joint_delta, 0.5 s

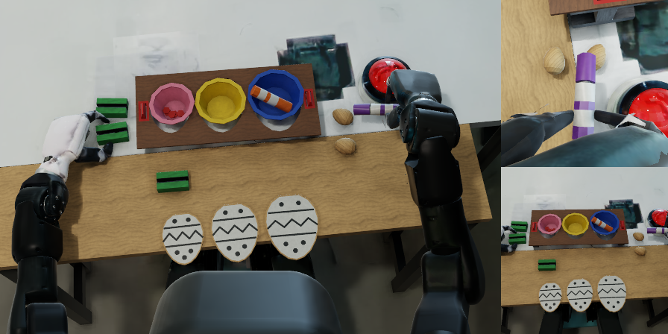R joints -48 -23 5 13 -66 19 63, 582 -253 98, 4 34 -94, 100 -7 2, 19, tips -30 105 170, -35 145 182, -33 98 111, -53 109 113, -68 107 107. L joints -34 28 -1 39 44 -16 -7, 560 292 13, 8 -50 -86, 99 -2 10, 50, tips -27 122 120, -20 199 117, -5 129 78, 15 132 75, 29 136 74. Camera 20 3 1215, 37 0 -93, 0 -100 0

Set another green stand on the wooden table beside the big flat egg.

R386694635640231553398481 L493519441505457519529450t500504499i501490502
